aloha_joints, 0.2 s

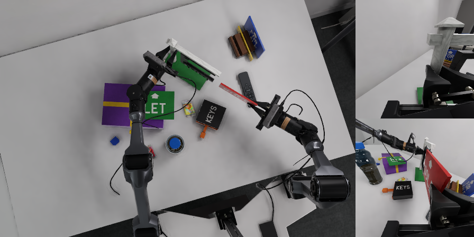R joints -15 84 -26 -70 -58 30, 336 -198 164, 72 62 -30, 68 -73 12, 6. L joints -13 140 -114 77 -40 -67, 609 25 159, 61 -77 -16, -78 -62 0, 21. Camera 223 105 1470, 10 -2 -99, -27 -96 -1
[-0.228, 2.446, -1.986, 1.345, -0.699, -1.161, 0.21, -0.264, 1.463, -0.461, -1.228, -1.013, 0.519, 0.06]

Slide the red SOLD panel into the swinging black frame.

[-0.228, 2.446, -1.986, 1.345, -0.699, -1.161, 0.08, -0.289, 1.510, -0.460, -1.236, -1.025, 0.562, 0.00]
